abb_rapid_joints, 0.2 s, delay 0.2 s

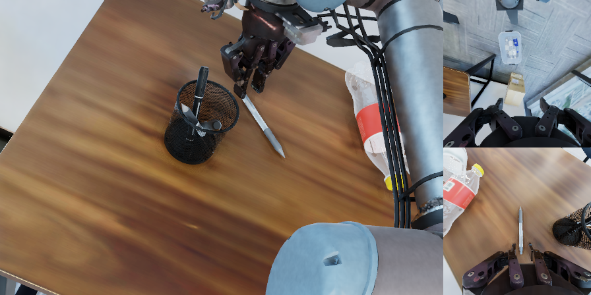R joints 92 -39 34 -72 -97 -26, 752 -278 32, -22 -13 -97, -50 87 0, 33. L joints 72 -127 112 -102 -83 -15, 370 468 268, 48 -2 -88, 1 100 -1, 88. Camera 157 22 706, 54 -29 -79, -3 -95 32
T_ROB_R: MoveAbsJ [92.4,-39.0,34.3,-71.6,-97.0,-26.2], vmax, fine, tool0;
T_ROB_R: g_MoveTo 32.5;
T_ROB_L: MoveAbsJ [72.5,-126.6,111.6,-102.3,-82.6,-14.7], vmax, fine, tool0;
T_ROB_L: g_MoveTo 87.6;

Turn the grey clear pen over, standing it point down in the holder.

T_ROB_R: MoveAbsJ [92.4,-38.9,36.3,-73.6,-97.1,-26.4], vmax, fine, tool0;
T_ROB_R: g_MoveTo 32.3;
